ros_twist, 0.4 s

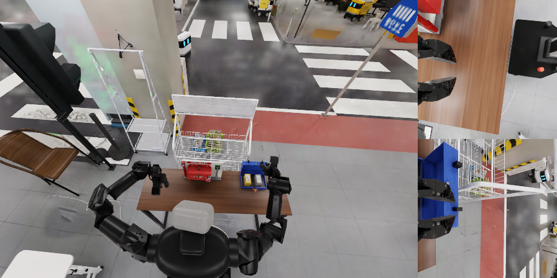R 611 -481 239, 79 0 -62, 0 -100 -1, 27. L 395 287 196, 0 0 -100, -13 99 0, 28. Camera -45 -56 1357, 62 2 -79, 5 -100 1

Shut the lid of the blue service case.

right_twist: {linear: {x: 0.058, y: -0.003, z: -0.043}, angular: {x: 0.00, y: 0.00, z: 0.00}}
right_gripper: {position: 0.026}
left_twist: {linear: {x: 0.000, y: 0.000, z: 0.000}, angular: {x: 0.00, y: 0.00, z: 0.00}}
left_gripper: {position: 0.028}
